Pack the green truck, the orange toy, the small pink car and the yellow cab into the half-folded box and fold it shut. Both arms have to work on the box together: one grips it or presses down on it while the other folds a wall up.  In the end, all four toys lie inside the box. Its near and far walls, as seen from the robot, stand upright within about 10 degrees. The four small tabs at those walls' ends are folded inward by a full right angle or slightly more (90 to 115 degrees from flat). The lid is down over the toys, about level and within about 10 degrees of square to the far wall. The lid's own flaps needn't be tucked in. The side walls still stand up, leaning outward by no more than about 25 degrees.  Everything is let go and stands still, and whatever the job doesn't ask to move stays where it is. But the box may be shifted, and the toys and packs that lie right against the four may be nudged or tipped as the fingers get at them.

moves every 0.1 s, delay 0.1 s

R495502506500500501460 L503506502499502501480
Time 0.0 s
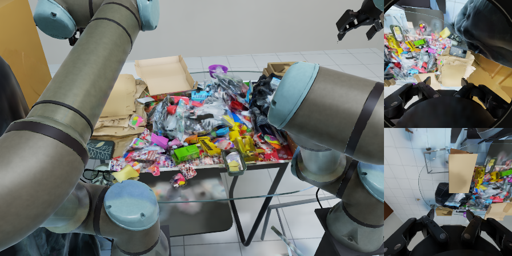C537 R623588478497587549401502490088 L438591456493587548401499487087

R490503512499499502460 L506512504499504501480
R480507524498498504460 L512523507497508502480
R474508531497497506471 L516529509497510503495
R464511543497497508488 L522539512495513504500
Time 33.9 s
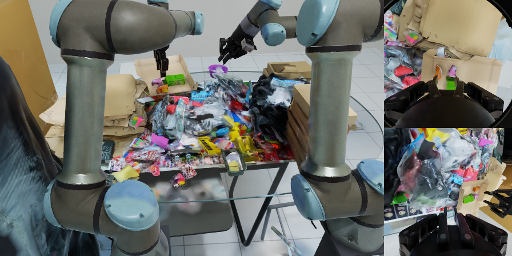C537 R532641553451583525413456476020 L471651544497599512461488591055

L558504452503471495500
L558504452502471495500
L558504452502472495500
L558504452502472495500
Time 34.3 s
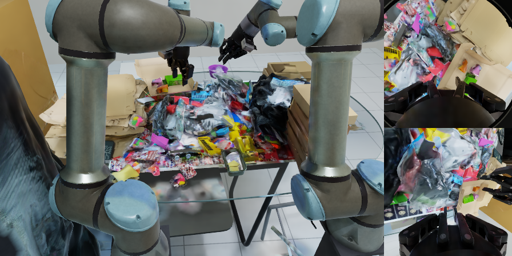C537 R532641553451583525413456476020 L491652527498599514430488571058

L558504452503472495500
L558504452503472495500
L558504452502471495500
L558504452502471495500
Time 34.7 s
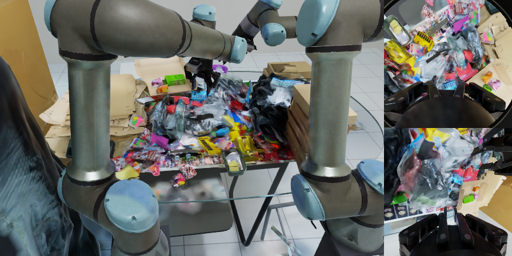C537 R532641553451583525413456476020 L515653507499598518408492537058

L557510453502470495500
L556515454503469495500
L548533462502475496500
L540547469502482497500
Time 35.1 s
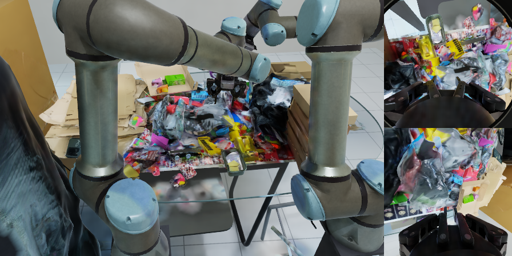C537 R532641553451583525413456476020 L533658493498598520400497505058

L527554480501489499500
L519550485500491499500
L511537492500494499500
L508527493500496499500
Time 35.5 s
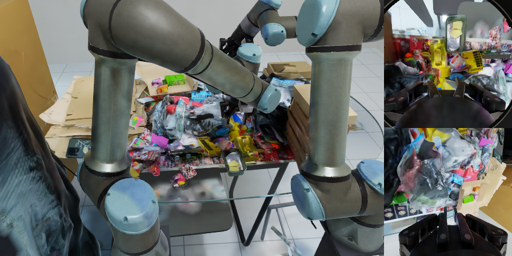C537 R532641553451583525413456476020 L543675485497598521401499489058

L504513496
L501506498
L500502499
hold
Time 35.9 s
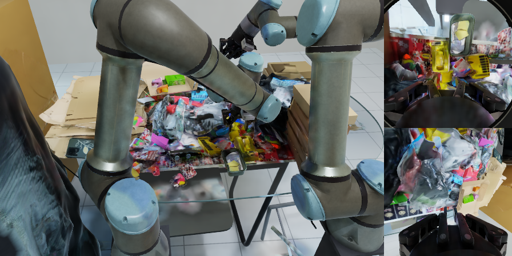C537 R532641553451583525413456476020 L545680484497598521401500487058

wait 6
L500507502500499500500
L500514503500498500500
L499521505
L499524505500498501500
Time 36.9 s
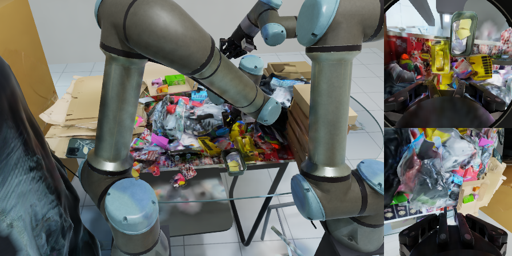C537 R532641553451583525413456476020 L545683485497598521401500485058

L499522505
L499519504
L500513503
L499512503
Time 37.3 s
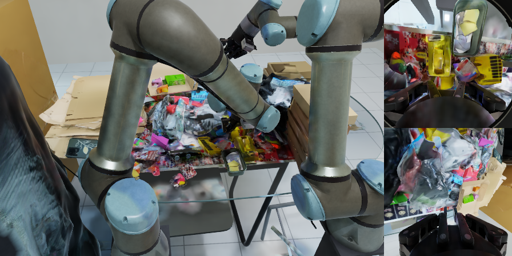C537 R532641553451583525413456476020 L545690486496598521401499484058

L499506502499500500460
L499503501499500500460
L499501499499500500460
L500501499500500500460
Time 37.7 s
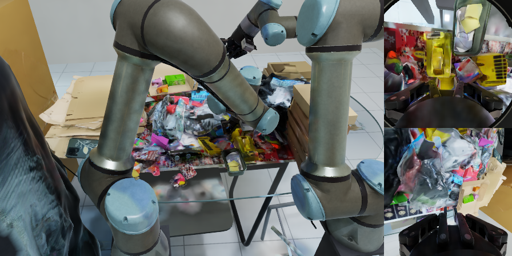C537 R532641553451583525413456476020 L544692487496598520401499484051

L500501500500500500460
L499501499500500500460
hold
hold
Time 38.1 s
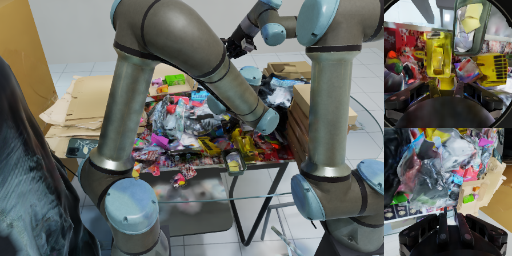C537 R532641553451583525413456476020 L545692487496598521401500484051

hold
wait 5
L500493498
L500485496
L501471495
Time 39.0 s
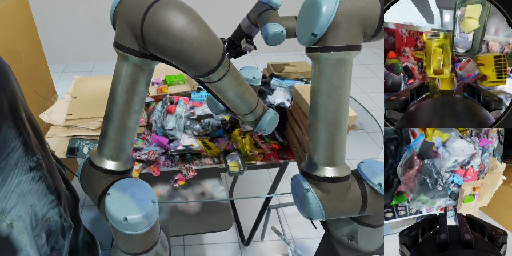C537 R532641553451583525413456476020 L544691486496598520401499484051

L501464495
L499456499
L497454502
L491444511500499499490
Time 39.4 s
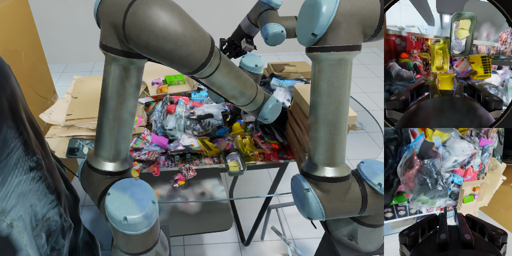C537 R532641553451583525413456476020 L544677485496598520401499484051

L486437516
L473442530500498499490
L463454540500497500490
L452473550500497500490
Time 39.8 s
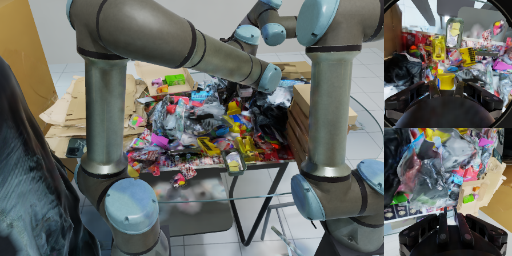C537 R532641553451583525413456476020 L537659492496598520402499482051

L450484553500497500490
L448494554
L448494555500498500490
L447494555500498500490
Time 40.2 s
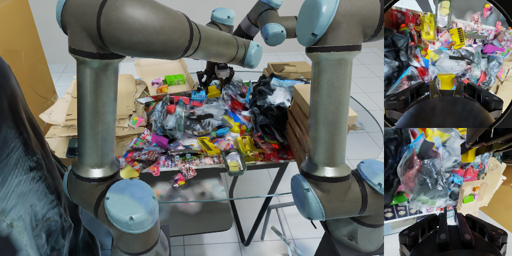C537 R532641553451583525413456476020 L519653511495598520402499479051

L447494555500497500490
L448494554
L449494554500498500490
L455501547500498500490
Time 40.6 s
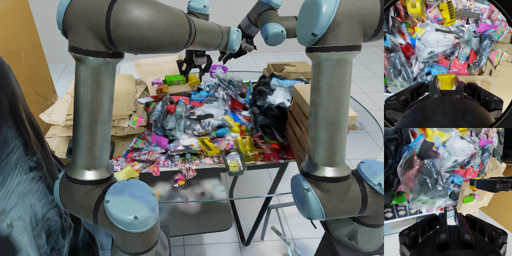C537 R532641553451583525413456476020 L498651534494598520403499476051

L461508540
L476523523
L487532513
L497533503
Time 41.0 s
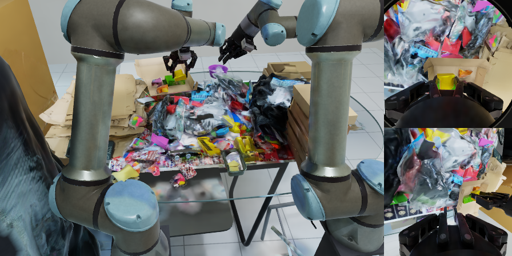C537 R532641553451583525413456476020 L487658544494598520403499474051

L499527501
L500518500
L500515500
L500508500500499500514
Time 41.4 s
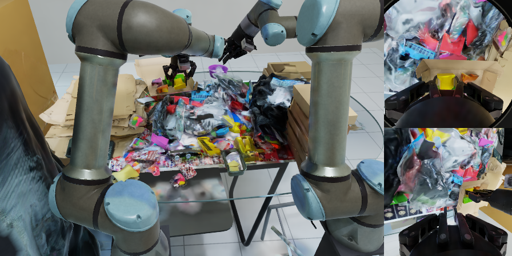C537 R532641553451583525413456476020 L487665544494598520403499474051

L500504500500499500508
L500500500500499500508
hold
hold
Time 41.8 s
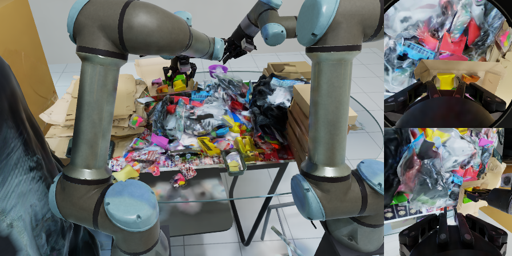C537 R532641553451583525413456476020 L487667544494598520404499473059

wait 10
L500493499
L501487497
L500473494
L499464493
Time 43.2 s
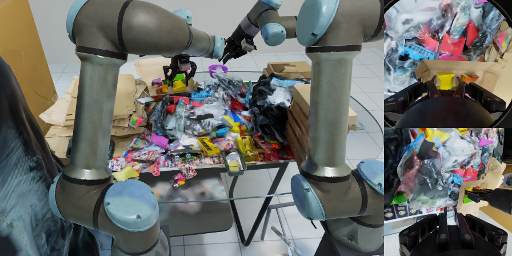C537 R532641553451583525413456476020 L487664544493598519404499473058

R493502499501500499500 L483467488496500494460
R487504498502501498500 L468477484492499489460
R473508496505501496500 L459489483489499486460
R465511494507502494500 L463493486491499488460
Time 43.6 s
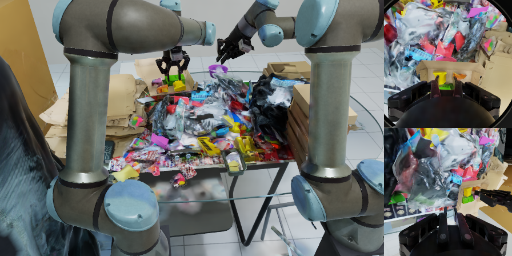C537 R528641552453584528412459475020 L478654538504599511404507472027

R453515493509503491500 L472497491493499491473
R448518493510504490500 L479499493495499493483
R453523498508503492500 L490500497497500497493
R461523504506502495500 L496500498
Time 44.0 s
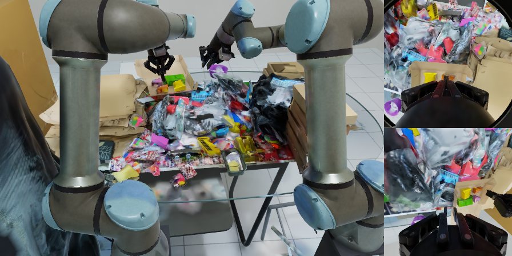C537 R511648550464584540407472475020 L470653535513599504405514470001

R476520507503501497500
R482515505502501498500
R493507503
R496503501
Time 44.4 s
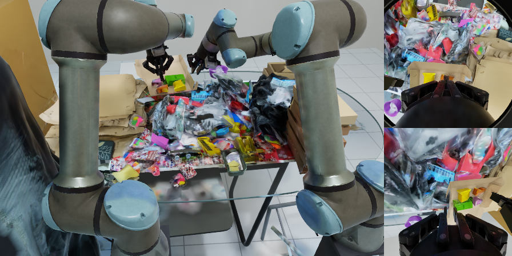C537 R504654552467584542406476475020 L470654535513599503405513471001

hold
hold
R498506504
R495511507
R493517509
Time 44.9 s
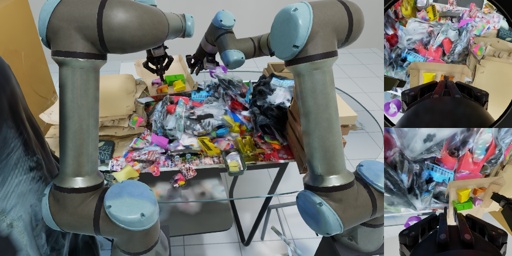C537 R503656553467584542406476475020 L470654535513599503405513471001

R493517509
R494517509
R494514508
R496508505501499500480
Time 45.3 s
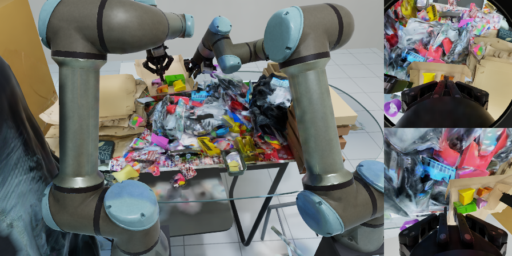C537 R501661556467584542406476475020 L470654535513599503405513471001

R498503502501499500480
R500500500500499500481
hold
hold
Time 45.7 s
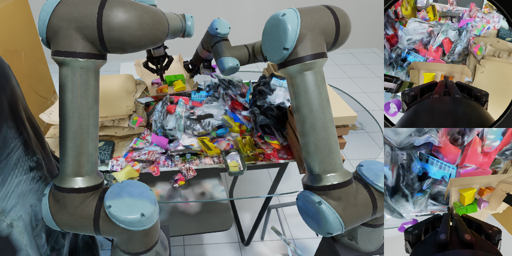C537 R500662556466584543407476474002 L470654535513599503405513471001

hold
hold
hold
hold
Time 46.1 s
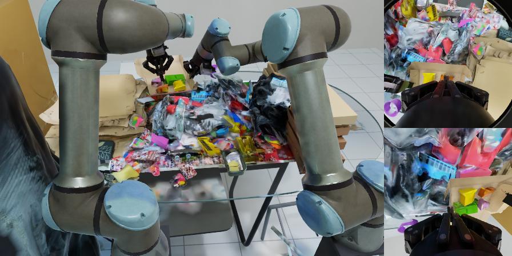C537 R500662556466584542407476474002 L470654535513599503405513471001

hold
R501500505
R502499510
R503499516500499500498
R503499517
R503500517501498500498
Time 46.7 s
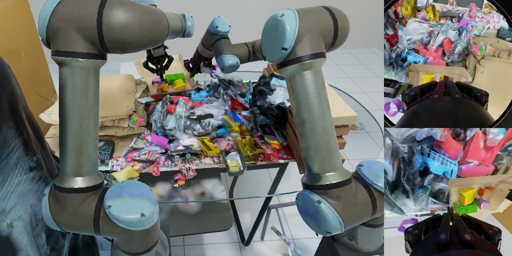C537 R501662560466584542407476474002 L470654535513599503405513471001

R503500516
R503501516500498500498
R503502515
R502502510
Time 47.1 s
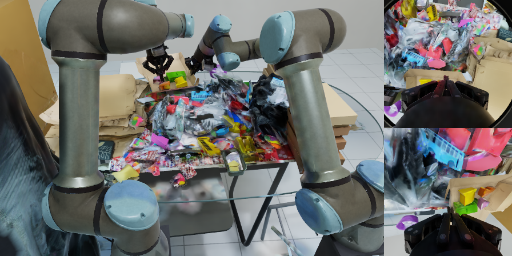C537 R501662565465584542407476472002 L470654535513599503405513471001

R501501504
hold
hold
hold
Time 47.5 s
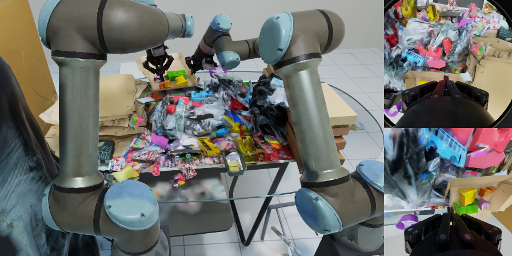C537 R502662567465584541407476471002 L470654535513599503405513471001

L500507500
L499514500
L499522500
L499527500500500499500
L499524500
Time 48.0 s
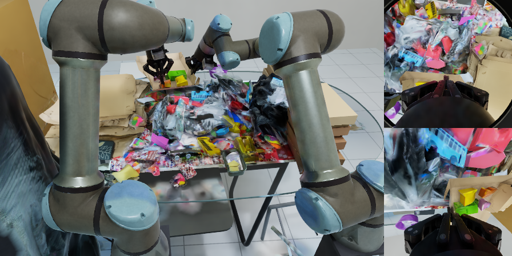C537 R502662567465584541407476471002 L470659535513599504405514471001

L499520499
L499516499
L499517500
L499514500
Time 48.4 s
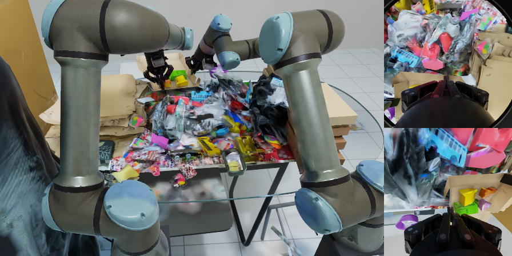C537 R502662567465584541407476471002 L470665535514599504405514471001

L499512500
R500500500500500500514 L498502499
R500500500500500500514 L498495500
R500500500500500500514 L496484499
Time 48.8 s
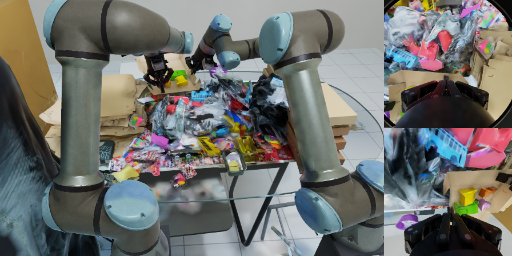C537 R502662567465584541407476471009 L470667535514599504405514471001

L494476499
R503492496 L488474497501499500500
R506485493 L483475496502499499500
R513478485496499497484 L471483492504499497500
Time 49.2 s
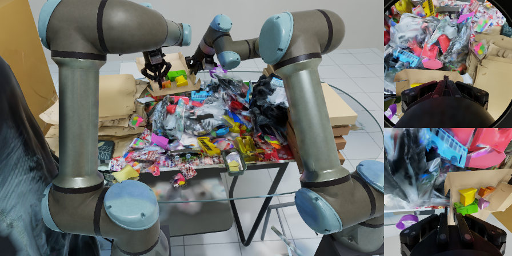C537 R503661566465584541407476472016 L466658534514599505406515470001

R517476480492498494484 L462490489506499495500
R525483472483496487485 L462499489506499495500
R529489469476495482500 L468503491505499496500
R527498472475495481500 L478511494503500497500
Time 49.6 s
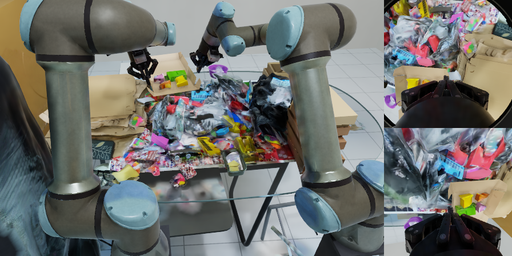C537 R511655557477595523406484472000 L454656531519597512407522471001

R521502477479496484500 L484516496
R511519486488498491500 L493520498
R505529492495499497500 L496523499
R500532497 L499521500
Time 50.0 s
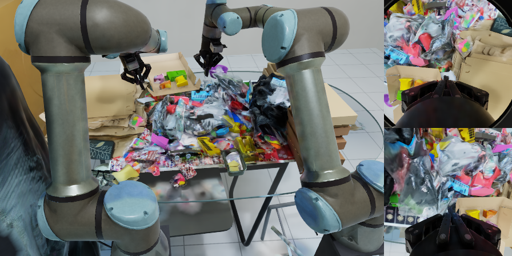C537 R517660551490599504405492471000 L450662530521597514407524471001

R500525499 L499518500
R497512499 L503510500
R494505498 L507504502
R491499497501500498500 L508499503499500504500
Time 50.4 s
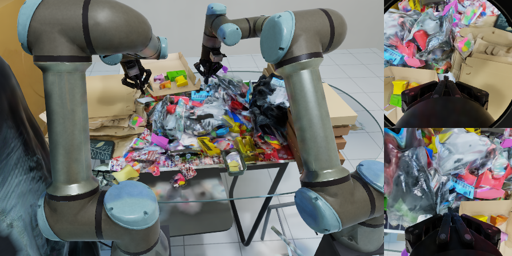C537 R516666551490599504405491471000 L451666530521597514407524471001

R490498497501500496500 L506498503498500508500
R491497497502500495500 L505497502496500513500
R492497497502500495500 L506495502495499516500
R491498497502500496500 L506496502496499514500
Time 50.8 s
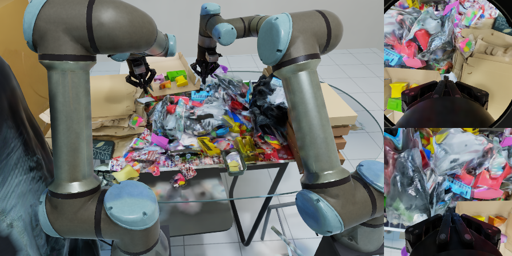C537 R513665550495600506404497471000 L453665530508599510405510471001

R490498497501500497500 L505497502497500511500
R491499497 L506499503498500505500
R492499497 L509499504
R494500498 L508502503
